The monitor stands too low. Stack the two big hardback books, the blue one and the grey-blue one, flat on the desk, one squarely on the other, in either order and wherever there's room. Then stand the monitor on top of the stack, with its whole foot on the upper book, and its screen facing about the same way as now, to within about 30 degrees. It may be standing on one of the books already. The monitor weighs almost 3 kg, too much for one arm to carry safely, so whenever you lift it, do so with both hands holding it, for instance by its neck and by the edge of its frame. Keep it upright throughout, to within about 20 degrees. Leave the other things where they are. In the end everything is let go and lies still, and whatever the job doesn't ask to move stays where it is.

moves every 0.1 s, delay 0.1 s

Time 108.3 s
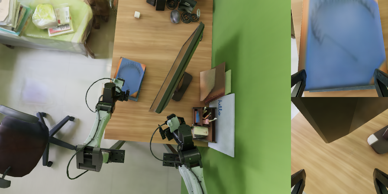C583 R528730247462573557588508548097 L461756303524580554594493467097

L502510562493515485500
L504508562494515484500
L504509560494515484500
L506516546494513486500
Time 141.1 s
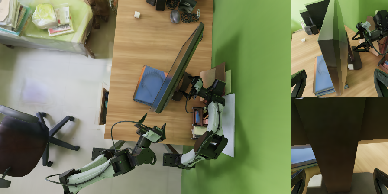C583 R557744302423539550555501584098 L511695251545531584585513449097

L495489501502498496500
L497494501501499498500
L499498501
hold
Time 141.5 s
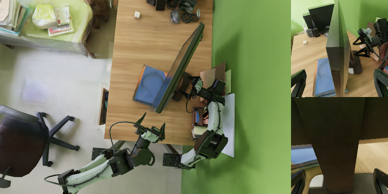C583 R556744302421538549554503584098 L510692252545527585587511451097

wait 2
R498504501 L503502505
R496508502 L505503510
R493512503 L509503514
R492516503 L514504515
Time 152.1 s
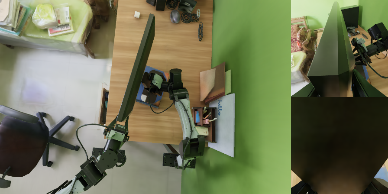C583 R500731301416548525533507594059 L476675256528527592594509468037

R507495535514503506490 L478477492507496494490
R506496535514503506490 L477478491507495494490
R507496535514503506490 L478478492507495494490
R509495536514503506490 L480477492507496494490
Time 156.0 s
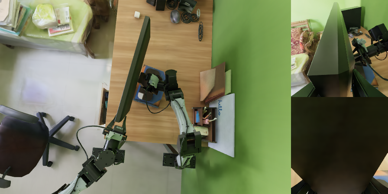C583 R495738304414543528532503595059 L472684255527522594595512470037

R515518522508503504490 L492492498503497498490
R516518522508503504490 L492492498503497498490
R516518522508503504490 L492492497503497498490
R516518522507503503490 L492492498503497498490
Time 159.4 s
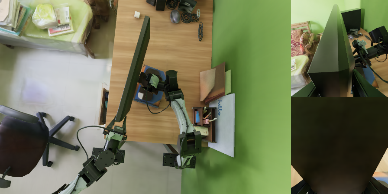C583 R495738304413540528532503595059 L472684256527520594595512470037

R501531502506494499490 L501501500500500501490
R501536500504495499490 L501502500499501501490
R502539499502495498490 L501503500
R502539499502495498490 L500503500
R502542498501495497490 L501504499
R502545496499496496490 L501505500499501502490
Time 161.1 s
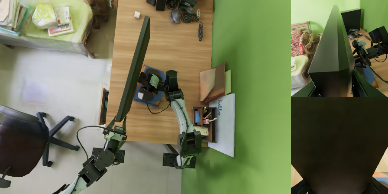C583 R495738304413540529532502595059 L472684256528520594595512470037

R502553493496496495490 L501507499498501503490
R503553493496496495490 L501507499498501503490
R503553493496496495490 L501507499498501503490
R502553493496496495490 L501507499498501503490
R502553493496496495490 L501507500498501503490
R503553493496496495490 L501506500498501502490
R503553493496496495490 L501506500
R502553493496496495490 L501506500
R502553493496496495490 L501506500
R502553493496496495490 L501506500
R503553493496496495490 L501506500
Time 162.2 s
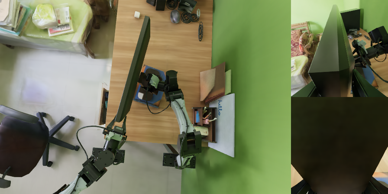C583 R495738304413540529532502595059 L472684256528520594594512469037

R503553493496496495490 L501506500
R502553493496496495490 L501506500
R503553493496496495490 L501506500
R502552493496496495490 L501505500
R502553493496496495490 L501505500
R502547496497498497490 L500504500499500501490
R501541498499499499490 L499503499500500501490
R500539499499499499514 L499502499501501500514
R500537500500500499508 L499502499501501500508
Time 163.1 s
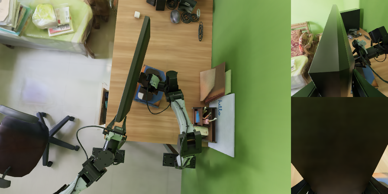C583 R495738304412538529532502595059 L472684255529520594594513469037

R500535500499499498521 L499501500500500500521
R501550498493502493512 L495490501502497496511
R504565496486504489525 L494484497504496493540
R509571497482505487518 L490478494505495492540
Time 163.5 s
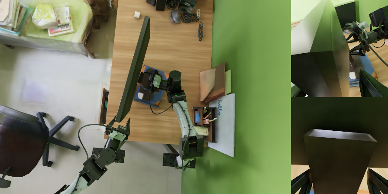C583 R495724305407524529527490596084 L474690255532526591591519463065

R518566495481506486510 L486472486506494491525
R525560494481507486500 L483468478506493490505
R528559492481506486500 L480463474507492490500
R528560491481505486500 L474458474507489488500
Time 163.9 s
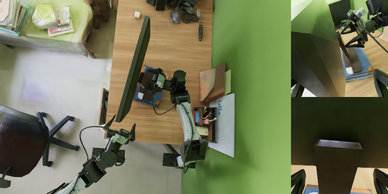C583 R499718304407523530528490595097 L475692251535529589588521458097

R522567492480505486500 L471459481507486487500
R516573494478504486500 L471464488505485487500
R508581497478504486500 L472472497504484488500
R504585500478504487500 L474473502505485487500
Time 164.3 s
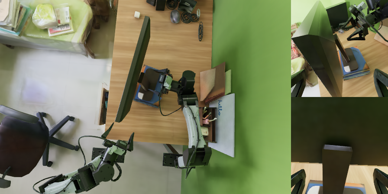C583 R507709301408523531529487595097 L474686241538527588587522456097

R502588501478505487500 L477474504505486486500
R502588502479505487500 L480473504505488485500
R502587503479505487500 L482473503505489485500
R502587503479505487500 L483472503505490485500
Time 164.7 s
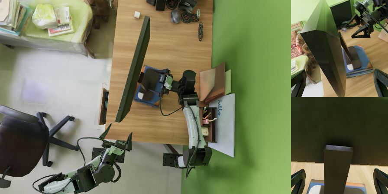C583 R507709300408523530528488595097 L471686241534527590588523459097

R502585503480505487500 L485474503505491486500
R504579505481506488500 L489479503504492489500
R504566506484505490500 L493488503503494493500
R503546505488504492500 L497494502502497497500
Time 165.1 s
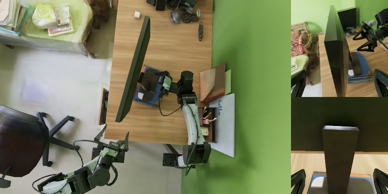C583 R508721300409531529529496595097 L468681241531521593593514466097

R502527503493503494500 L499499502
R501512501496502496500
R501503501 L501502500
L501503500
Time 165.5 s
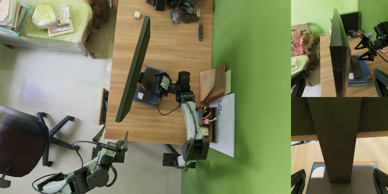C583 R508731300412539529532502595097 L467679242529518594594511468097

R500497502 L501504500
R500497502 L500503500
R499496502 L501504500
R499496502 L501504500
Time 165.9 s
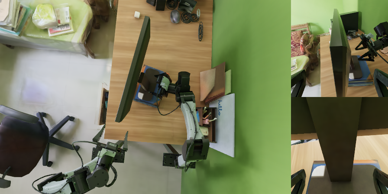C583 R508731300413540529532502595097 L467679242529518594594512468097

R499496502 L501504500
R500497501 L502503500
L501502500
hold
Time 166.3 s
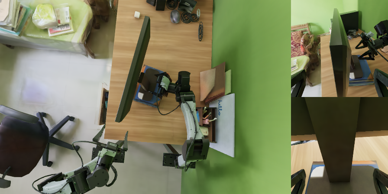C583 R508731300413540529532502595097 L467679242529518594594513468097

hold
hold
hold
hold
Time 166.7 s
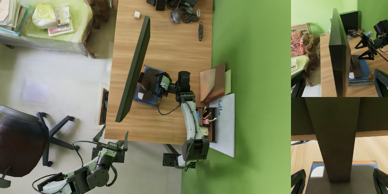C583 R508731300413540529532502595097 L467679242530519594594513468097

hold
hold
hold
hold
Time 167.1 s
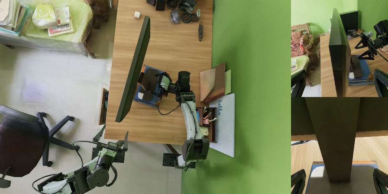C583 R508731300413539529532502595097 L467679242530519594594513468097

hold
hold
hold
hold
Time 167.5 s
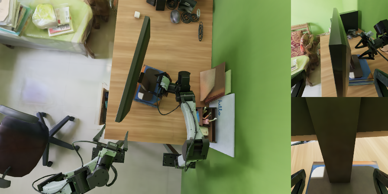C583 R508731300413539529532502595098 L467680242530519594594513468097

done
